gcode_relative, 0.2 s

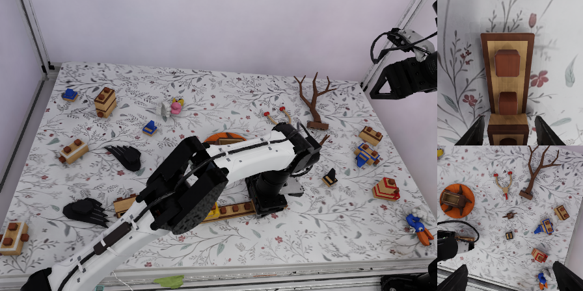R 333 -271 331, 41 12 -91, 28 -96 0, 95. L 227 -34 20, -2 3 -100, -99 -16 2, 55. Camera -122 206 699, 62 -18 -77, -10 -98 15

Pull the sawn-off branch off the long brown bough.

T2 G91 G1 X-0.3 Y0.6 Z1.0 A0.1 B0.2 C0.0 S53.5
